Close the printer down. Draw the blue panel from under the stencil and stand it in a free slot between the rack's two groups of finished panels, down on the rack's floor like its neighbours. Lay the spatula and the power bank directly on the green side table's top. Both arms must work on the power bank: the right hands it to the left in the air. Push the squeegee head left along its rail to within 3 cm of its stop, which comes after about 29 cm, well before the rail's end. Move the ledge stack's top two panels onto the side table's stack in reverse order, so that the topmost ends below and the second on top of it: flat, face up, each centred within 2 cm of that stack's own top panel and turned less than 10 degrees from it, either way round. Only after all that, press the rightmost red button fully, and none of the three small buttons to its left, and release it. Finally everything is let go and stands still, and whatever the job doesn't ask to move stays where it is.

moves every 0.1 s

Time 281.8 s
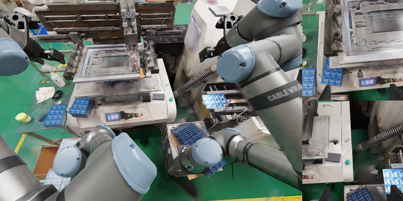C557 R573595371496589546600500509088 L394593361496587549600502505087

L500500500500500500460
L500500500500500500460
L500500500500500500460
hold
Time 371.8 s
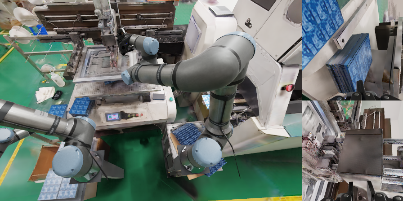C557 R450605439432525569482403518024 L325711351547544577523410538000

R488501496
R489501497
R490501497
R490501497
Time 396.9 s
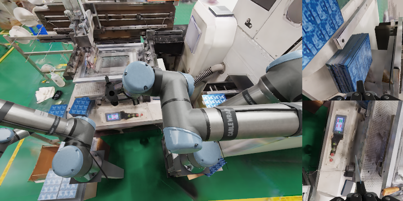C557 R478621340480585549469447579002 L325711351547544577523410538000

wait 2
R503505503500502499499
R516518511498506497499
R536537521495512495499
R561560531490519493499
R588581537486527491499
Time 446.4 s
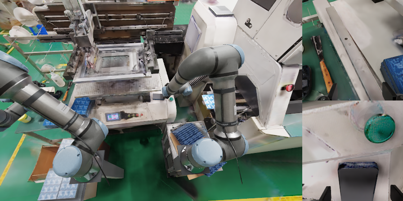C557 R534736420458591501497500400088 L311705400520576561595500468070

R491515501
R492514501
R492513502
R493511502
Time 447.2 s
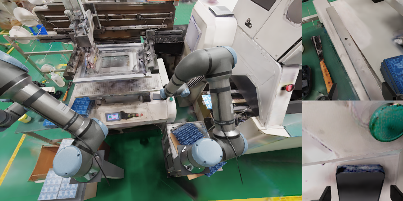C557 R531741421458591501497500400088 L311705400520576561595500468070

R496507501
R496506501
R497504500500501500460
R498502500500501500460
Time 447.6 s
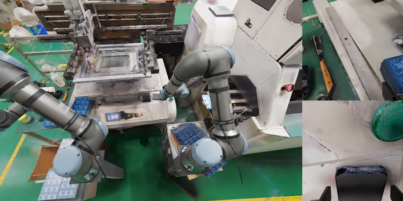C557 R530743421458591501497500400088 L311705400520576561595500468070

R499501500500501500460
hold
R499500500500500500460
R500500499500500500460
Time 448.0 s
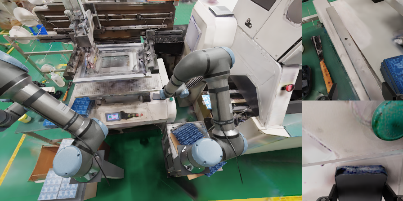C557 R530743421458591502496500400070 L311705400520576561595500468070

R500500499500500500460
R500500499500500500460
R500494499
R500488500
R500488500
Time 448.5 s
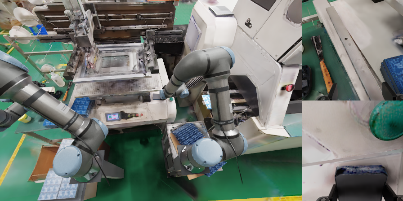C557 R530742421458591502496500400070 L311705400520576561595500468070

R500489501
R500492501
R500495501
R500496501
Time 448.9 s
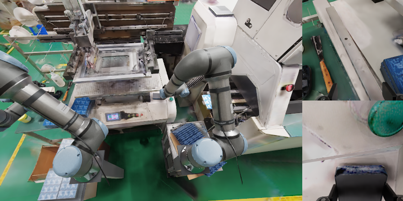C557 R530740421458591502496500400070 L311705400520576561595500468070

R500497501
R500498501
hold
hold
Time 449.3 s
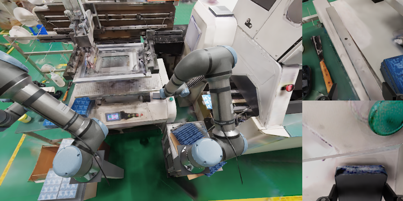C557 R530740421458591502496500400070 L311705400520576561595500468070

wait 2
L516485491500504500500
L531470482499508500500
L545455474499511501506
L553445468499514501506
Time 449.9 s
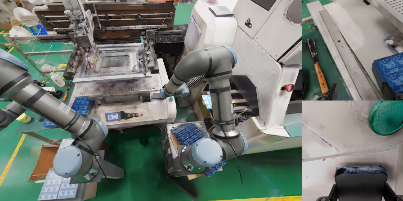C557 R530740421458591502496500400070 L317699397524576560593500463070

L558441465499515501509
L546454472499512501509
L547454472499512501500
L549452471499512501506
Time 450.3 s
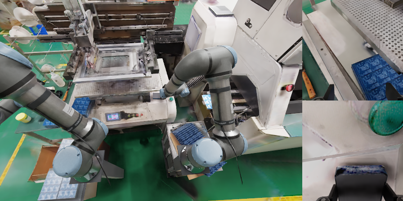C557 R530740421458591502496500400070 L330687390530577556588500453079

L554447468499514502500
L558443465499515502506
L561440463499516502506
L547454472499512501506
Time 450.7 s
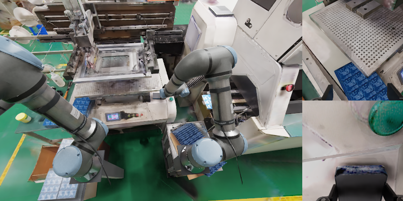C557 R530740421458591502496500400070 L343673382535578552582501443083

L548453471499512501506
L549452471499512501500
L554447468498514501500
L558443465498515501500
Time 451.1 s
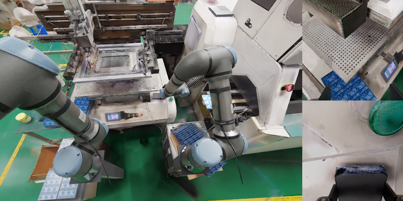C557 R530740421458591502496500400070 L355662375540579547576501435087

L561440463498516501500
L547454472499512501500
L547452472499512501500
L549451471499513501500
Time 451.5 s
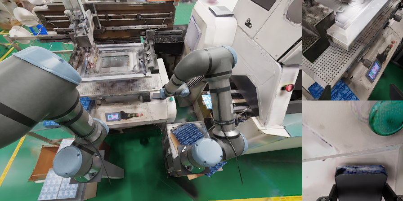C557 R530740421458591502496500400070 L368649367544580541568500426087

L553446468499514502500
L558442465499515502500
L560439464499516502500
L547453472499512501500
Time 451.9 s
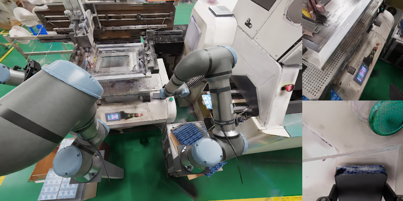C557 R530740421458591502496500400070 L381636360548580535558501419087

L548452471499512501500
L549451471499513501500
L554446468499514501500
L558442465499515502500
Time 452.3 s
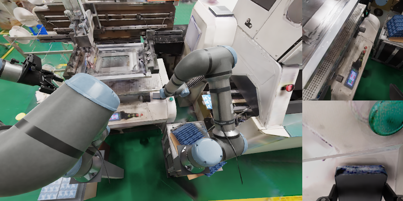C557 R530740421458591502496500400070 L393624353551581529549500413087

L545454472499512501500
L531468481499508501500
L518482489500505501500
L509491494
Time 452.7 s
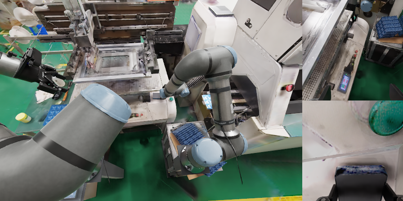C557 R530740421458591502496500400070 L402615347552582524542500409087

L504495497
L502497499
hold
hold
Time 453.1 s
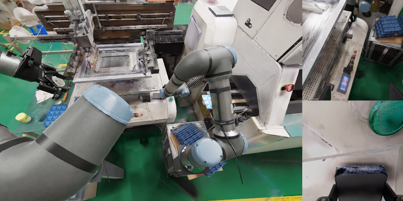C557 R530740421458591502496500400070 L403614347552582524541500409087

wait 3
R501494495
R502488489500498500490
R506474470500496500490
R510462454500494500490
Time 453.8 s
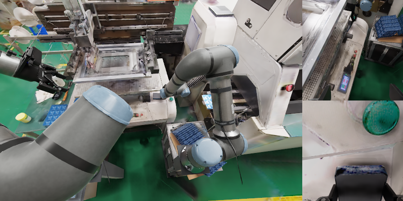C557 R531737418458591501497500400070 L402614347552582524541501409087

R511452439500492500490
R511446430500491500490
R509458444500492500490
R505457441500492500490
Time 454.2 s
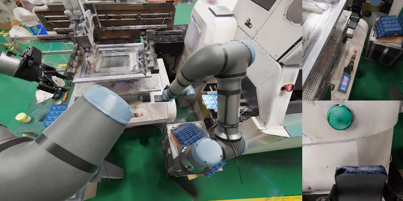C557 R533725404458591499504500400070 L402614347552582524542500409087

R501455439499492500490
R490450435499491500490
R480446432500490500490
R481458447500492500490
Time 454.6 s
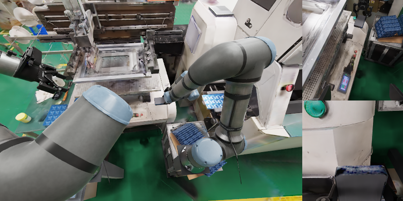C557 R531714389458591495511500401070 L402614347552582524542500409087

R470457452500492500490
R460456457500492500490
R448451461500491500490
R439446463500491500490
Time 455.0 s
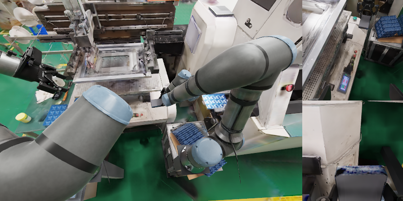C557 R522703379459591492518500402070 L403614347552582524542500409087

R433444467500490500490
R448457476500493500490
R445456478500492500490
R442454481500492500490
